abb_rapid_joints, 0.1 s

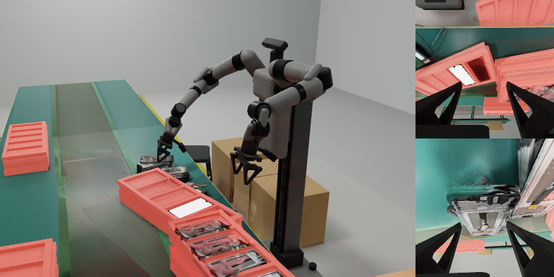R joints -49 48 -66 -92 -69 -20 -49, 500 -210 78, 41 -11 -91, 26 97 0, 88. L joints -50 92 -48 -99 -97 -59 8, 368 467 249, 25 0 -97, 2 100 1, 89. Camera 929 1630 860, -33 -88 -34, -94 35 0
T_ROB_R: MoveAbsJ [-48.5,48.5,-66.0,-92.2,-69.4,-19.8,-48.7], vmax, fine, tool0;
T_ROB_R: g_MoveTo 88.2;
T_ROB_L: MoveAbsJ [-49.7,92.0,-48.4,-99.2,-96.8,-58.7,8.1], vmax, fine, tool0;
T_ROB_L: g_MoveTo 89.0;

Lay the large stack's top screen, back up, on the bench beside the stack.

T_ROB_R: MoveAbsJ [-48.6,48.4,-65.9,-92.2,-69.2,-19.6,-48.9], vmax, fine, tool0;
T_ROB_R: g_MoveTo 59.9;
